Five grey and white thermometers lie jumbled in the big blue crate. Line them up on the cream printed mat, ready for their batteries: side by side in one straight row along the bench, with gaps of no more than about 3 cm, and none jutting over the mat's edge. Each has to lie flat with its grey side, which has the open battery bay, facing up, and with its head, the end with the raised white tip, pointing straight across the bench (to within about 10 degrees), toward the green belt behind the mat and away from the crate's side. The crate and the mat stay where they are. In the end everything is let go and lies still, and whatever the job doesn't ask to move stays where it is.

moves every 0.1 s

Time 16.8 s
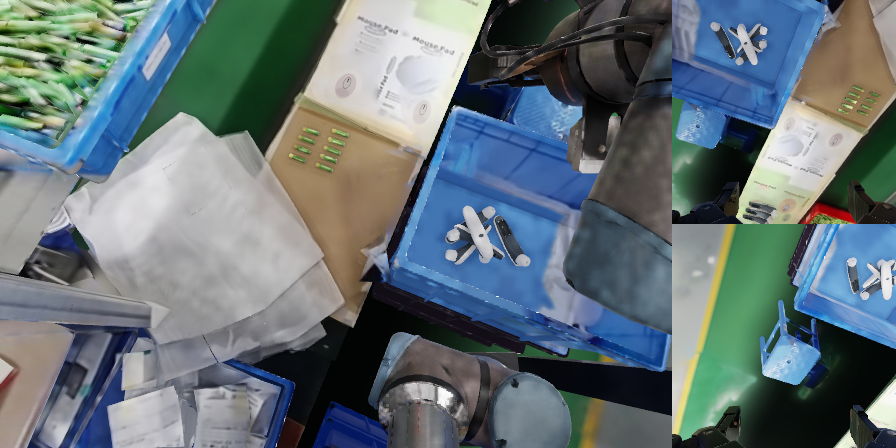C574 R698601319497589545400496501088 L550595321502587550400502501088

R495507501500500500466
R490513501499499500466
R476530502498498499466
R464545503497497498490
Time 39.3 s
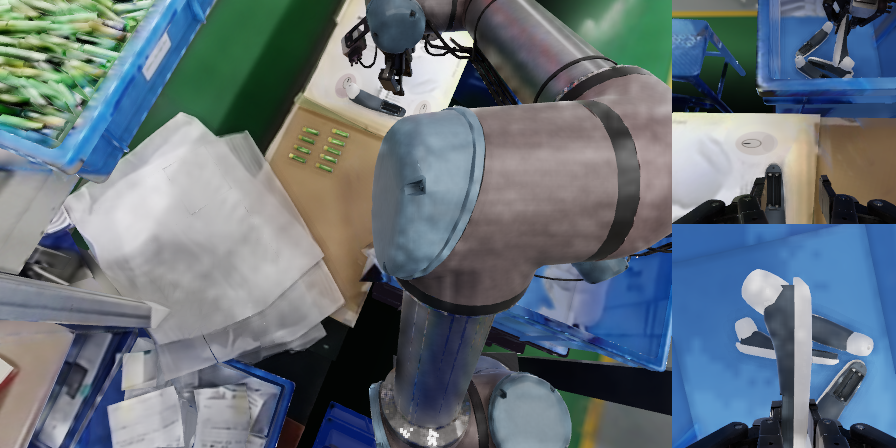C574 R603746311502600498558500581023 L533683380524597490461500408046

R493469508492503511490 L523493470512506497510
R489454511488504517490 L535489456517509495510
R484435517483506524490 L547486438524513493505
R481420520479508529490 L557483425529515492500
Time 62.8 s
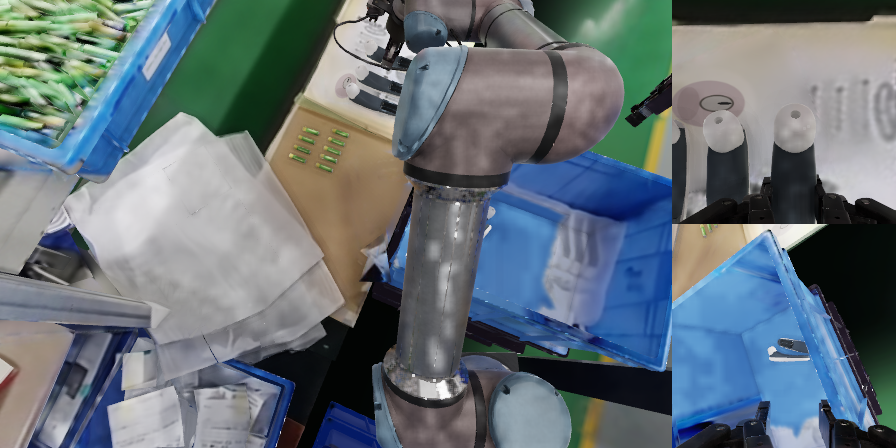C574 R635664349465590474564543564043 L530715420487599505538500592033

L500519500
L500513500
L500508500
L500505500
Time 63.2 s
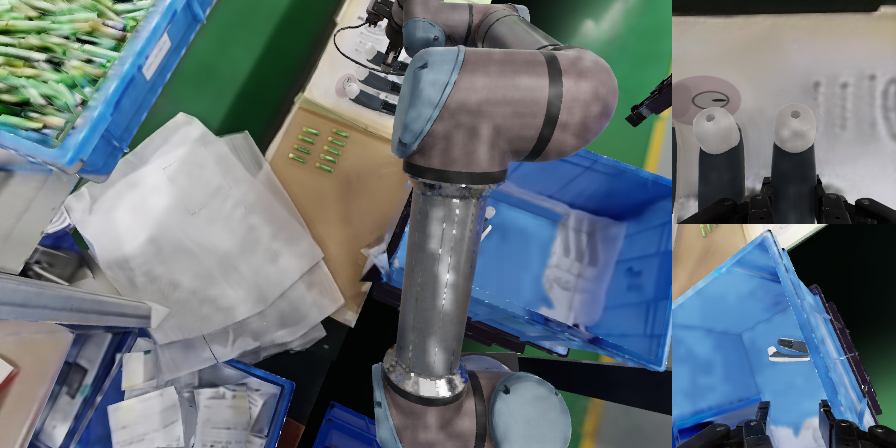C574 R635664349465590474564543564043 L530719420487599505538500592033

L499503500
L500502500
hold
hold
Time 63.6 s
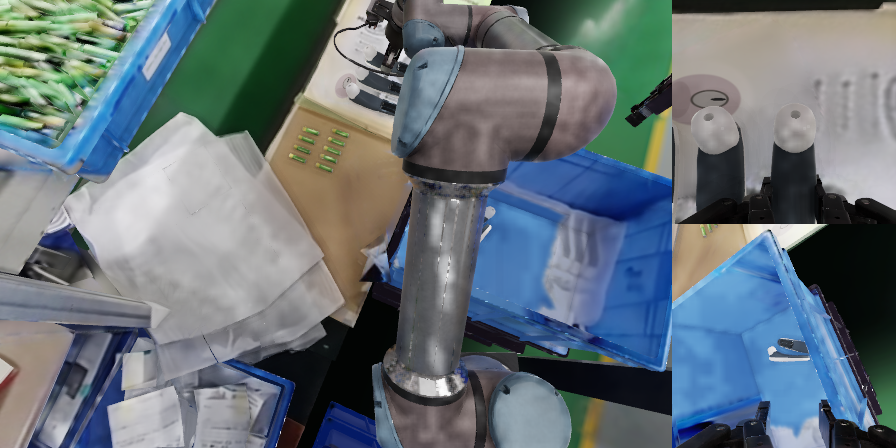C574 R635664349465590474564543564043 L530720420487599505538500592033

hold
hold
hold
L500499500500500500514
L500499500500500500513
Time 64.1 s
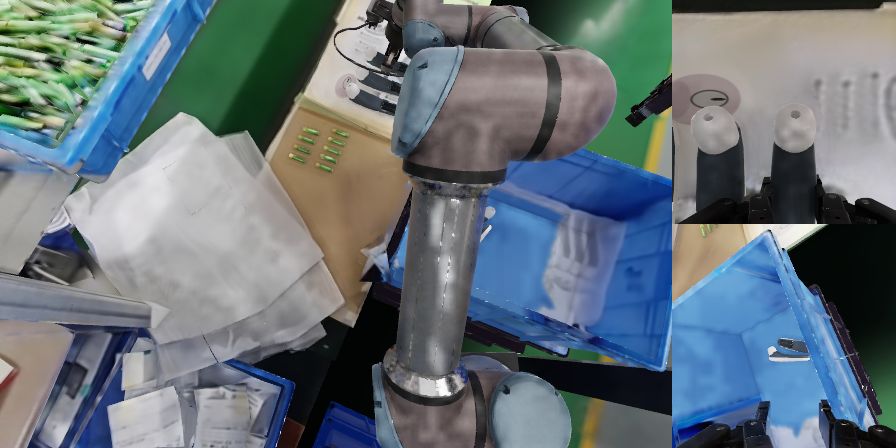C574 R635664349465590474564543564043 L530720420487599505538500592033

L500499500500500500513
L500498500500500500513
L500490500500500500513
L499482500
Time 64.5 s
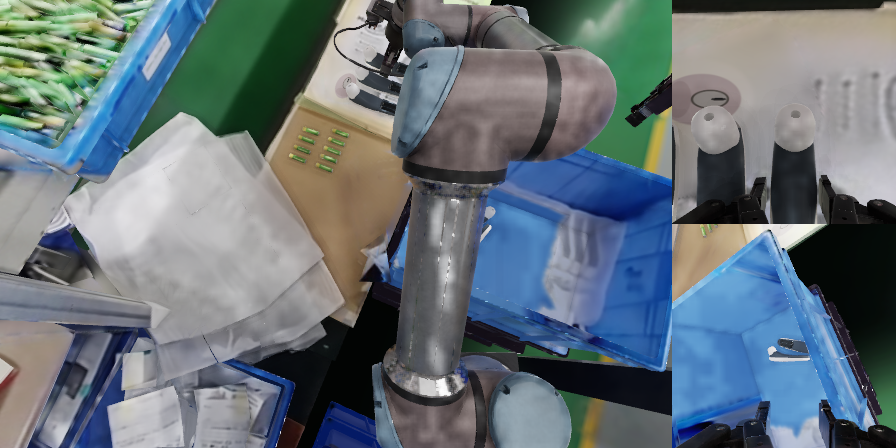C574 R635664349465590474564543564043 L530719419487599505538501592046

L500460501
L500440501
L509428485501492499500
L518421469501485498500
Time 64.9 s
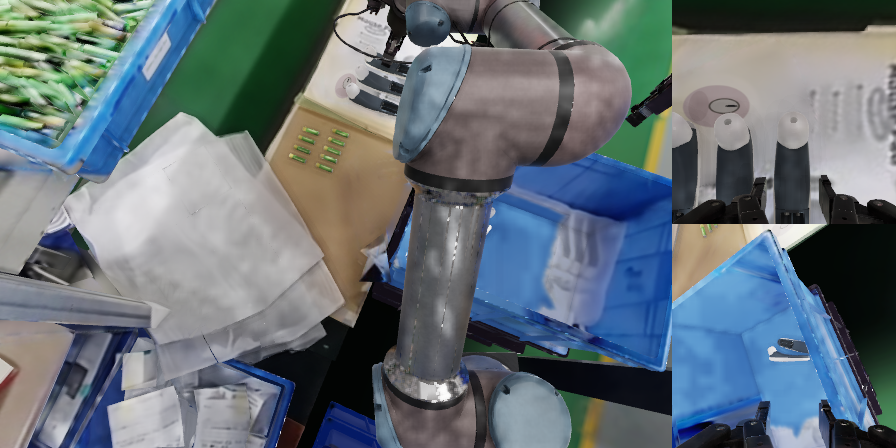C574 R635664349465590474564543564043 L530707419487599505537500593046

L532433445501478497500
L544449425501474496500
L552466411501472496500
L557478403501471496500
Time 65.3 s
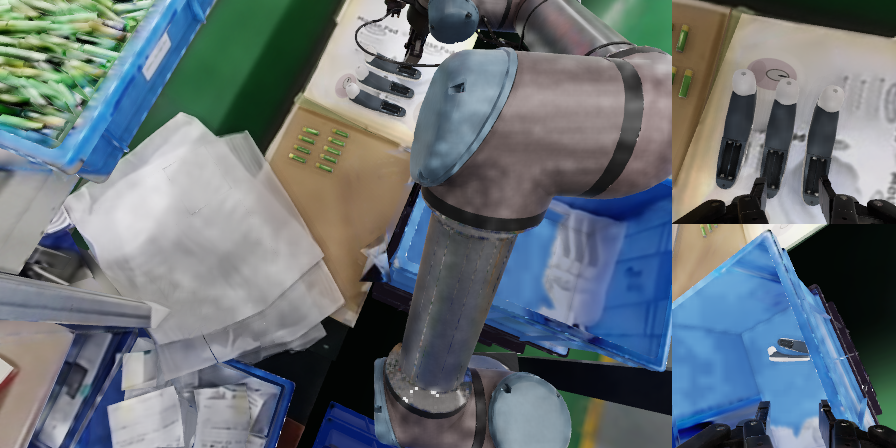C574 R635664349465590474564543564043 L540693403489599503517499598046

L559488399501471496500
L560494397501471496500
L560497395500471496500
L561499395500471496500
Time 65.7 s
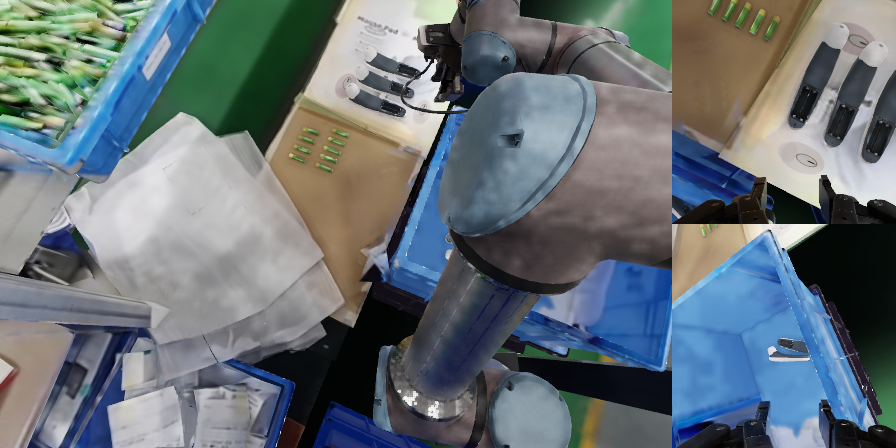C574 R635664349465590474564543564043 L555691379492600502493498600046

L560503395500471496500
L560506395500472497500
L559518397500472497500
L558528399499473497500
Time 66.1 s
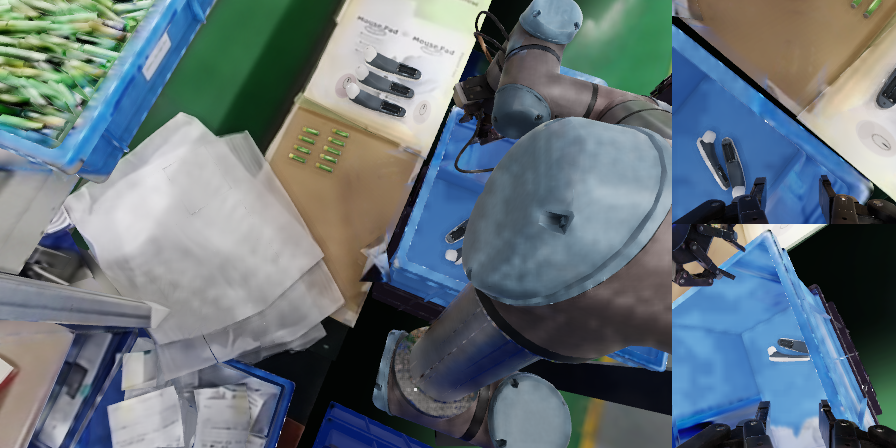C574 R635664349465590474564543564043 L570692355495600500469498595046

L552547408499475498500
L548562415499477498500
L538580431499481498500
L531594443499485499500
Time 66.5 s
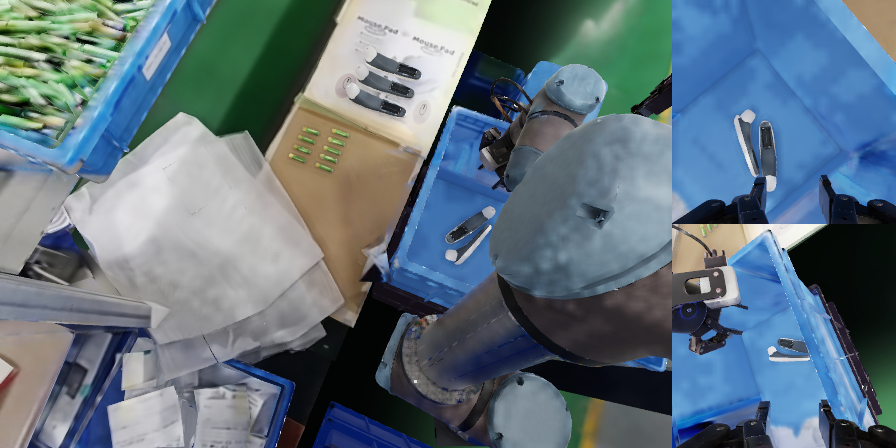C574 R635664349465590474564543564043 L583706335497600499451499587046

L520605460499490499500
L513612472500493500500
L506615482500496500500
L503616489
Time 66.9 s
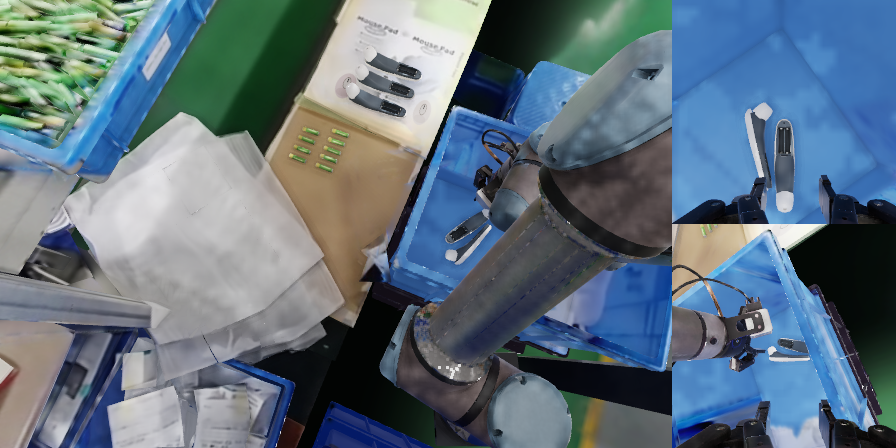C574 R635664349465590474564543564043 L587732327497600498445500584046

L500607492
L499597494
L498577496
L498560497
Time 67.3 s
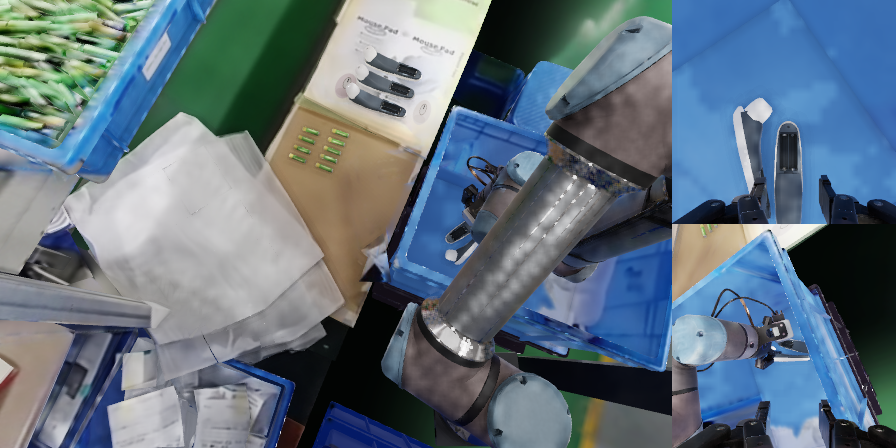C574 R635664349465590474564543564043 L587756326497600498445500583046

L498539497
L499524498
L499513498
L499507499
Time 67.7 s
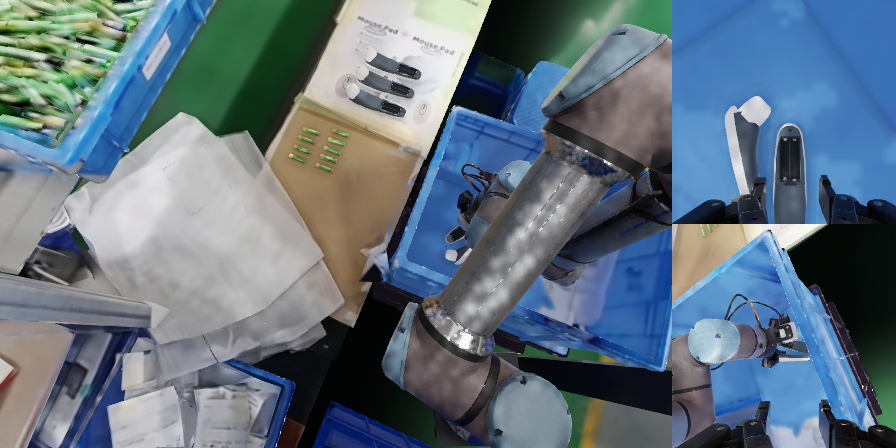C574 R635664349465590474564543564043 L587763326497600498445500583046

L499503499
hold
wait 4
L494504496
L488509492501500499500
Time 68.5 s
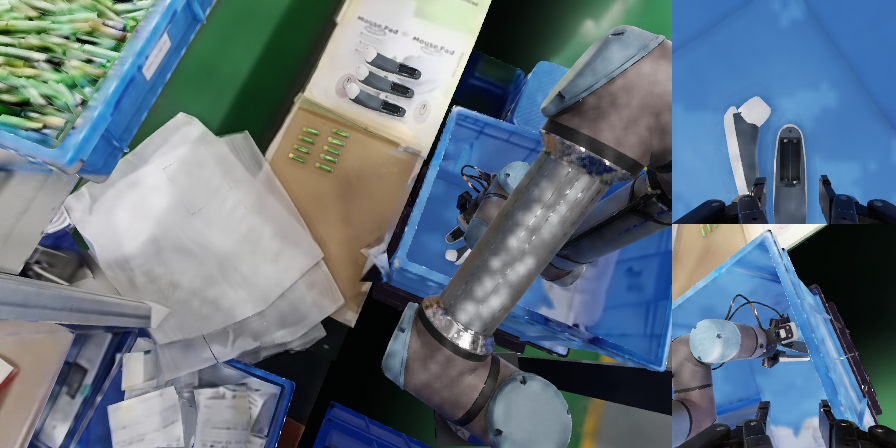C574 R635664349465590474564543564043 L586764326497600498445500583046

L486518490
L485525490
L489528492
L492528495
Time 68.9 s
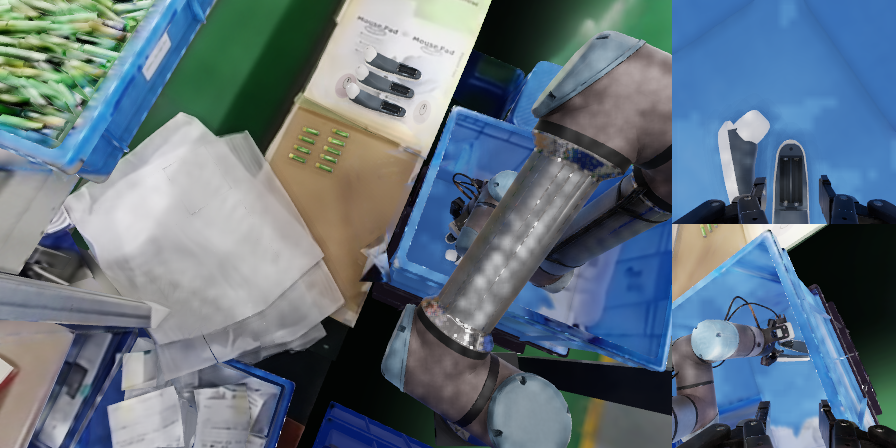C574 R635664349465590474564543564043 L583769323498600499445500583046

L496527497
L498526499
L499524500
L500523500
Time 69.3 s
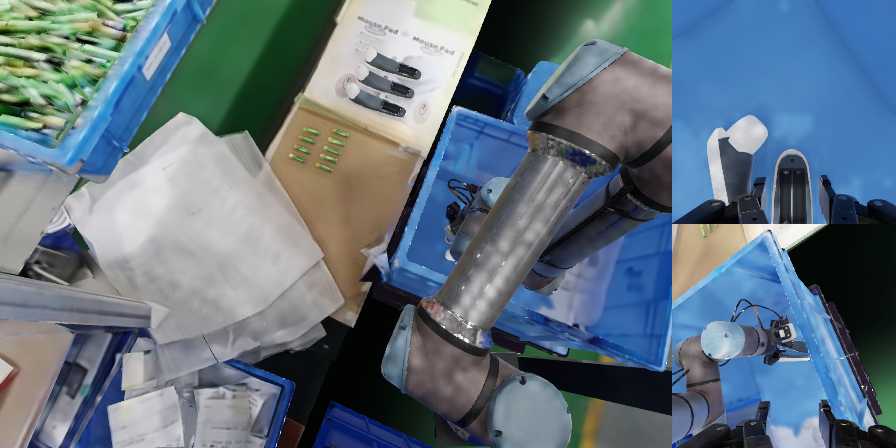C574 R635664349465590474564543564043 L582775323498600499445500583046

L500517500
L500511500
L500506500
L500503501
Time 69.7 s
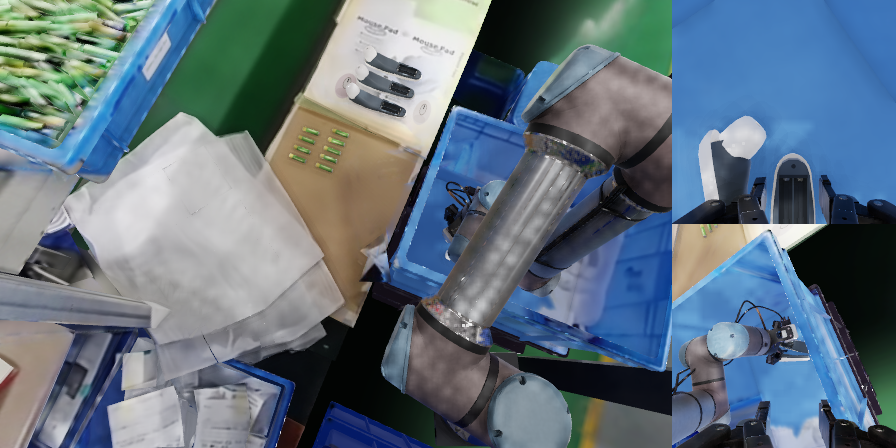C574 R635664349465590474564543564043 L582779322498600499445500583046

hold
hold
hold
hold
hold
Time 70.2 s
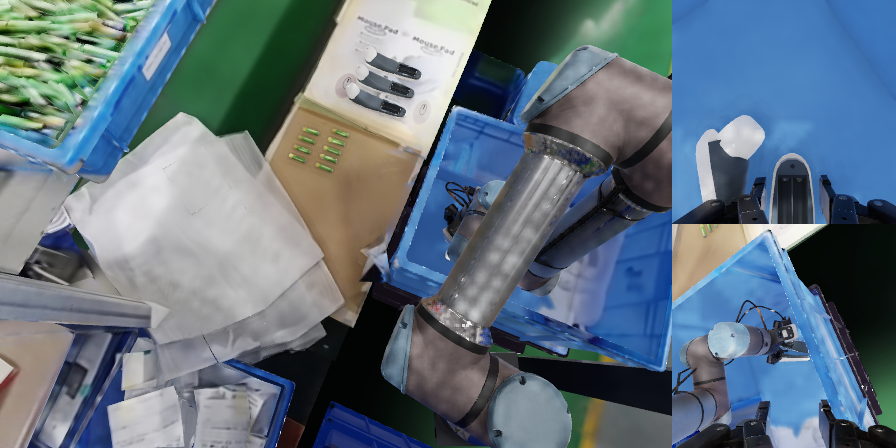C574 R635664349465590474564543564043 L582779323498600499445500583046

L500499500501499500460
L500499500501499500460
L500499500501499500460
L500500499
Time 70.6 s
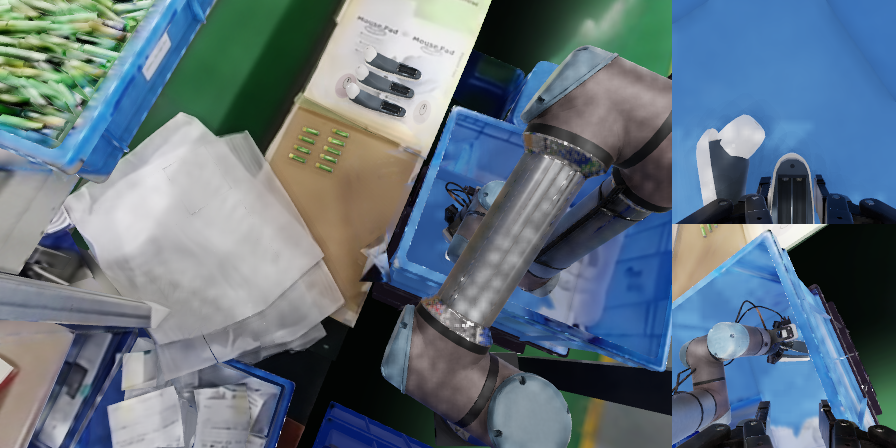C574 R635664349465590474564543564043 L582779323498600500444499583035

L499500499500500500463
L499501499500500500467
L500493499500500500467
L500485500500500500467
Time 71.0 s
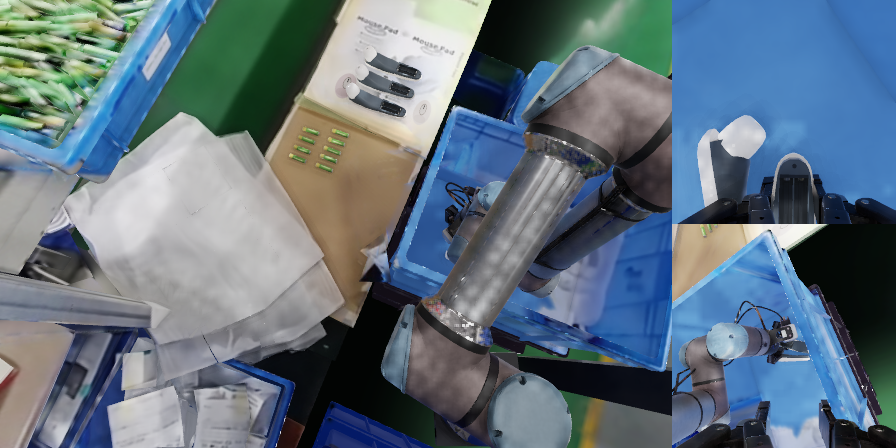C574 R635664349465590474564543564043 L582779323498600500444499583033

L500466500
L501449501
L501438501
L501433500
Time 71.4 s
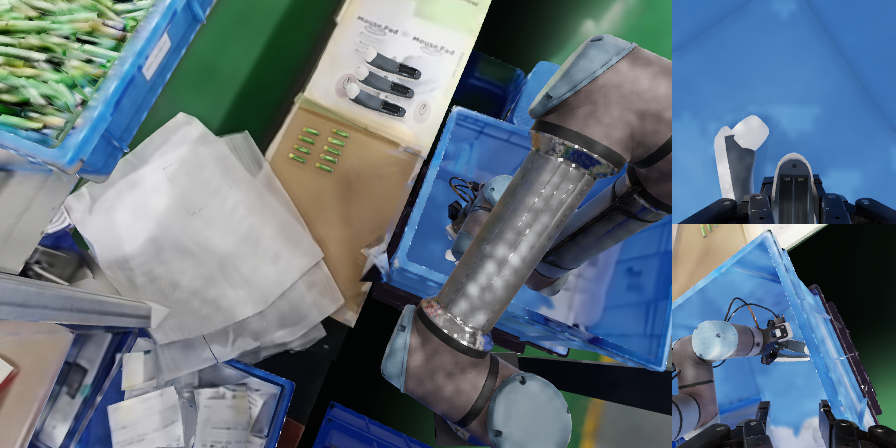C574 R635664349465590474564543564043 L582768323498600500444499583033

L500441500
L500451500
L500467500
L500480500
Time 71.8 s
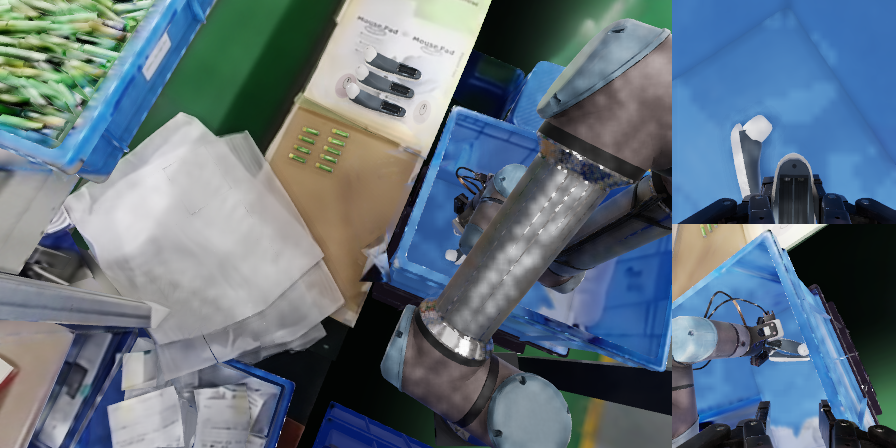C574 R635664349465590474564543564043 L582756323498600500444499583033

L500489500
L500494500
L500497500
hold
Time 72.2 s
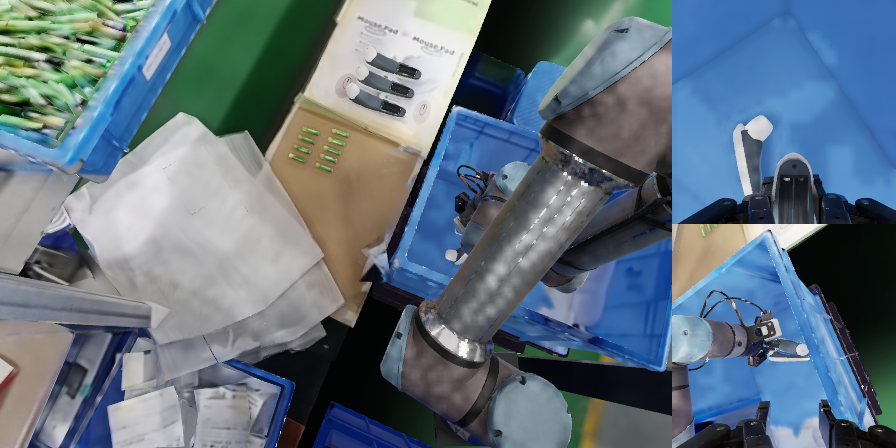C574 R635664349465590474564543564043 L582754323498600500444499583033

hold
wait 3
L500492500500498500490
L500483500500496500490
L500461500500489500490
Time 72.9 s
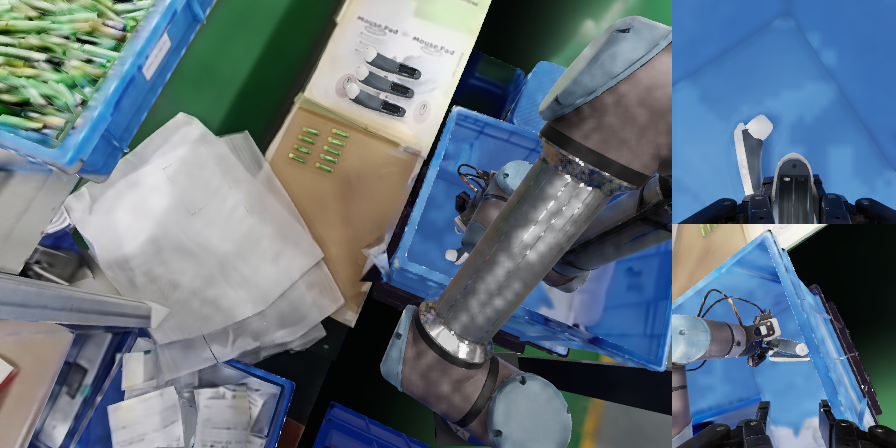C574 R635664349465590474564543564043 L582752323498600500443499582033

L500441500500484500490
R497504495502496500500 L500419500500477500490
R494507491505492500500 L500403500500473500490
R486517478511481500500 L499392499500469500490
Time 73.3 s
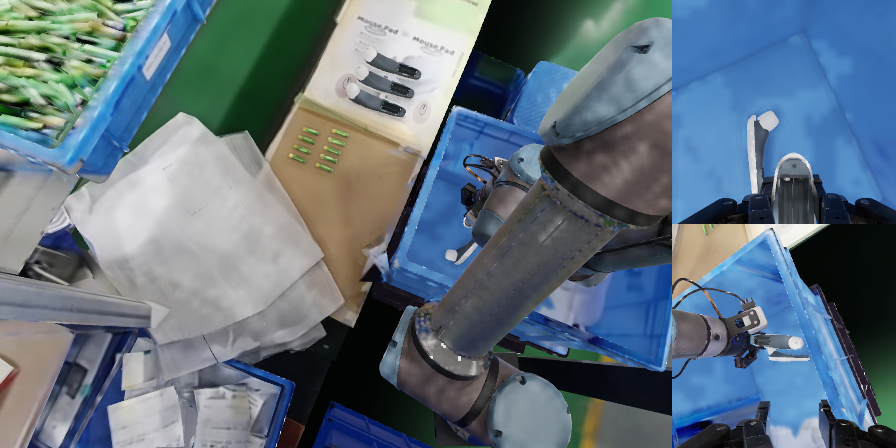C574 R634665348465590474562543566043 L582734323498600500430499571033

R479524467516472500500 L499385499500467500490
R471536454521460499500 L497383503501465500490
R465545445524451499500 L496381509501464500490
R460557441525444497500 L492384523501461500490
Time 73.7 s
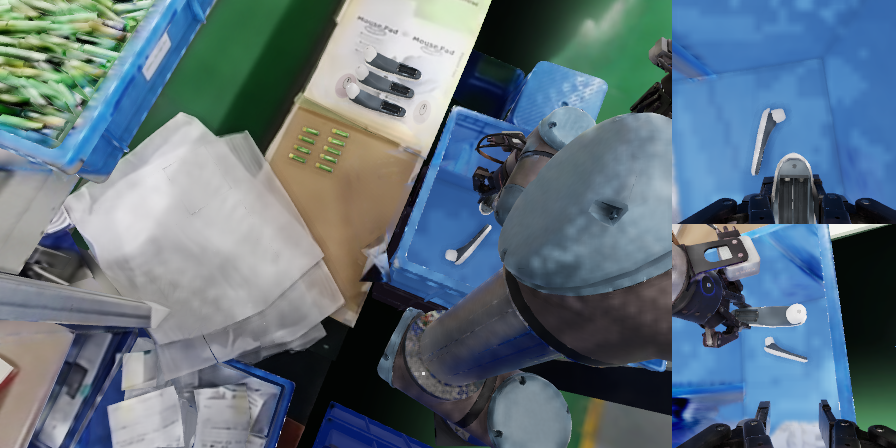C574 R628673338472594480539530587043 L582707324498600500413499549033

R458566440525440496500 L488388535501458499490
R457577445524440495500 L482400554501456499490
R457585450522441494500 L478411570501455499490
R459593459519445493500 L473431586501456500490
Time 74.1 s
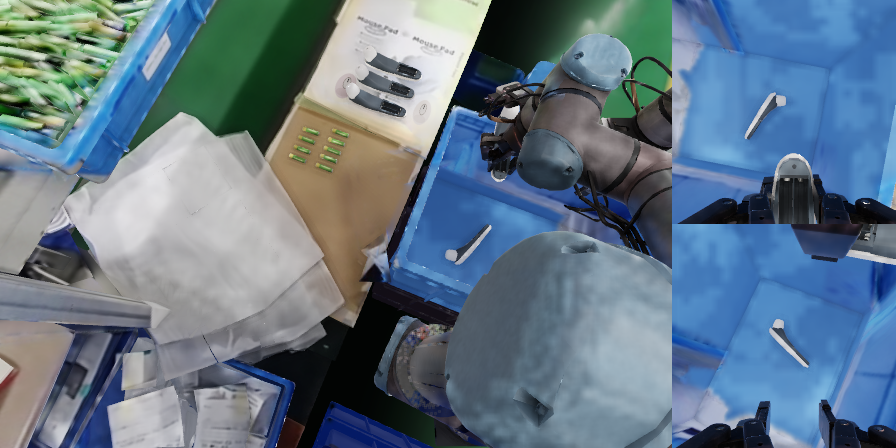C574 R618691325484598489492510599043 L578682336499600500401499515033

R460599467516448493500 L470447597501457500490
R464604478513454493500 L467466605500459500490
R466607486510459493500 L465480611500462500490
R470610495508465493500 L464490614500463500490
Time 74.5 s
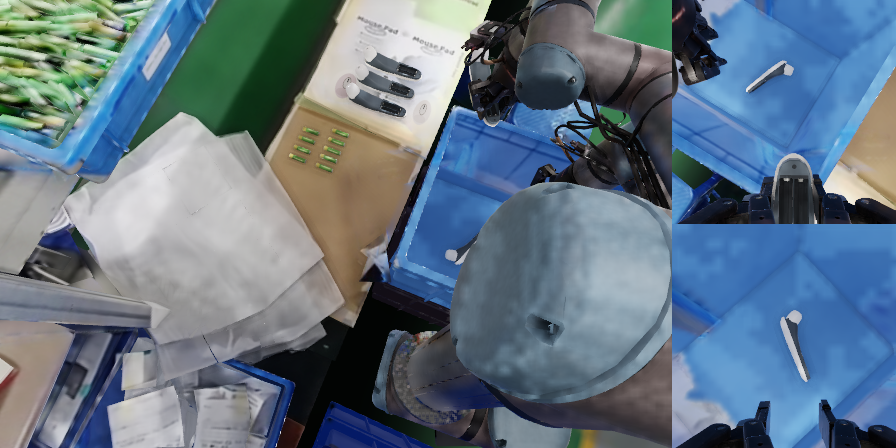C574 R609716320493600496454500589043 L571672360499600500402499480033

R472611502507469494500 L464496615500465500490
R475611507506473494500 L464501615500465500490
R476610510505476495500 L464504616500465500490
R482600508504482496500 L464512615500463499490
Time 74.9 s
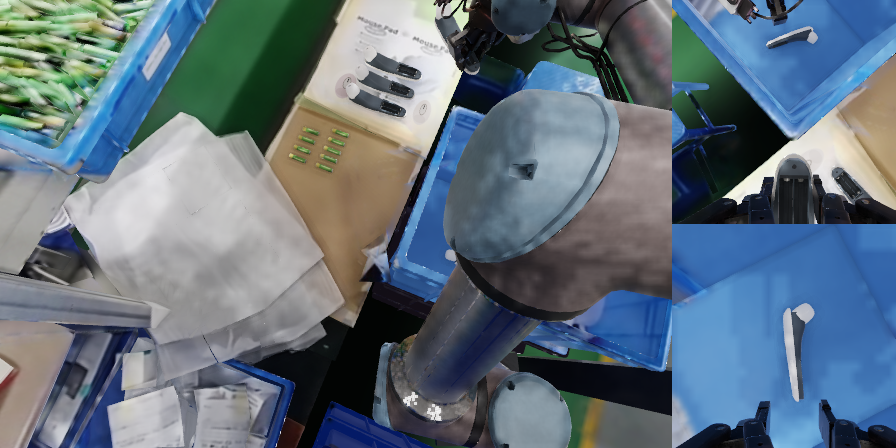C574 R602742321498600500434499576043 L562671388499600500412499453033

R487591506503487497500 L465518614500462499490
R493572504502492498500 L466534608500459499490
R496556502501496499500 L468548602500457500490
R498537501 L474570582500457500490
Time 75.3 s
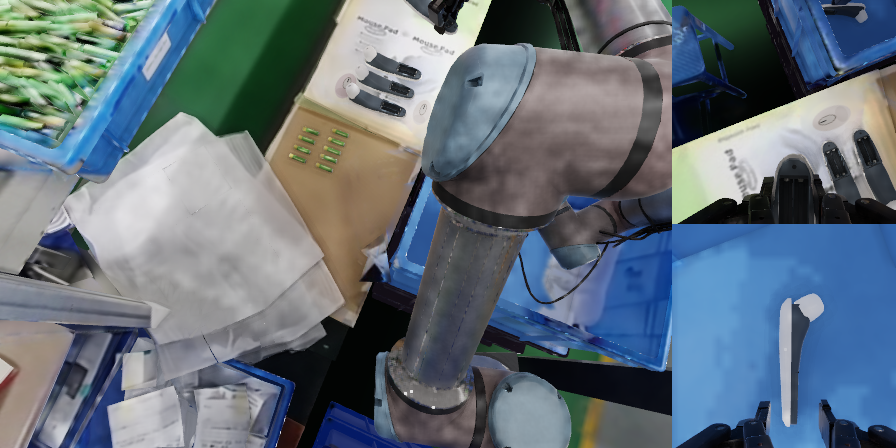C574 R600761322500600502428499570043 L554677415500600500432500426033

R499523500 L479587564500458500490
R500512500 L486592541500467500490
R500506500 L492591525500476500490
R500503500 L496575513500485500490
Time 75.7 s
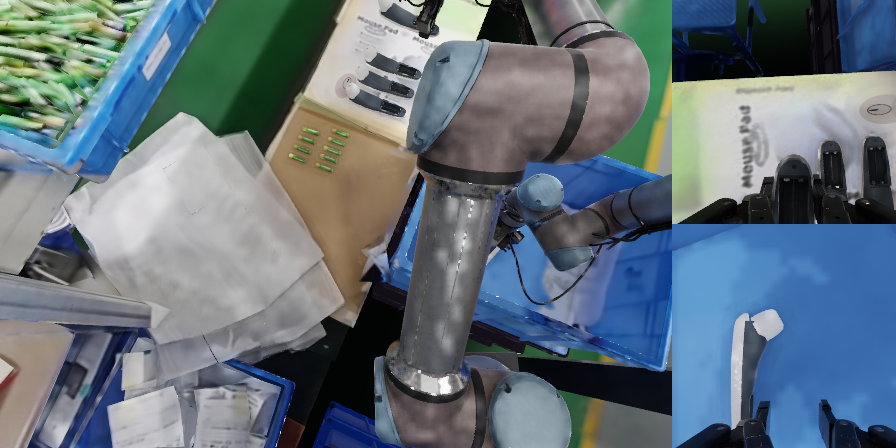C574 R600765322500600502428499570043 L550698427500600500457499410033

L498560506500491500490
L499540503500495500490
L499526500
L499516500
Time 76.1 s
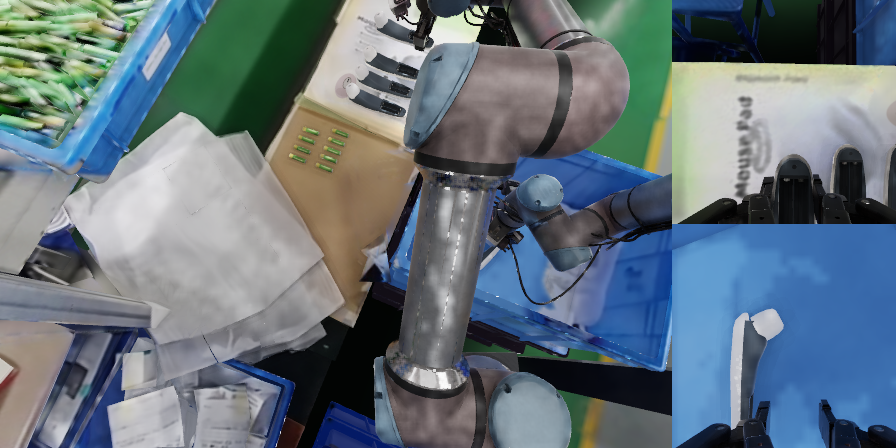C574 R600765322500600502428499570043 L550708428500600500462500408033

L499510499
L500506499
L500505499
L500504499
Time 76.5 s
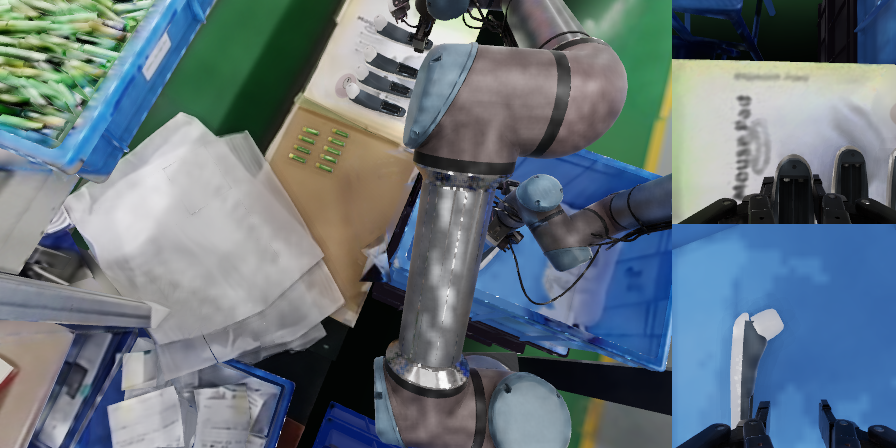C574 R600765322500600502428499569043 L550710428500600500462500407033

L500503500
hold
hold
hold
